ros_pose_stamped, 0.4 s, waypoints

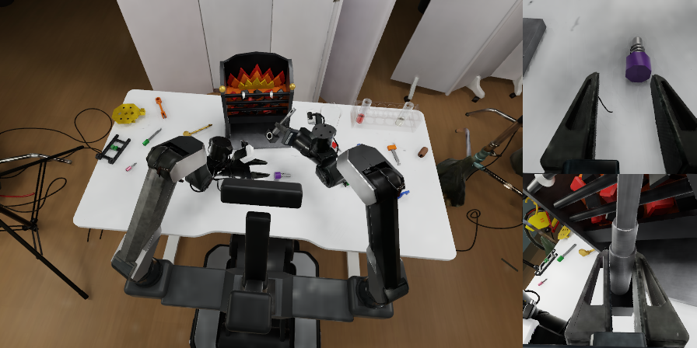R 444 -33 161, 69 71 -16, 48 -61 -63, 17. L 351 11 46, 24 -91 -35, -97 -25 -2, 40. Camera -163 -15 902, 50 3 -87, 8 -100 1
right_pose: {position: {x: 0.4441, y: -0.0331, z: 0.1607}, orientation: {x: -0.760, y: -0.038, z: -0.477, w: 0.440}}
right_gripper: {position: 0.0169}
left_pose: {position: {x: 0.3513, y: 0.0109, z: 0.0457}, orientation: {x: 0.646, y: -0.506, z: 0.458, w: 0.343}}
left_gripper: {position: 0.0396}

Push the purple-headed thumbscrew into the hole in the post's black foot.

right_pose: {position: {x: 0.4441, y: -0.0323, z: 0.1622}, orientation: {x: -0.758, y: -0.039, z: -0.477, w: 0.442}}
right_gripper: {position: 0.0000}
left_pose: {position: {x: 0.3459, y: -0.0197, z: 0.0187}, orientation: {x: 0.628, y: -0.525, z: 0.446, w: 0.362}}
left_gripper: {position: 0.0393}
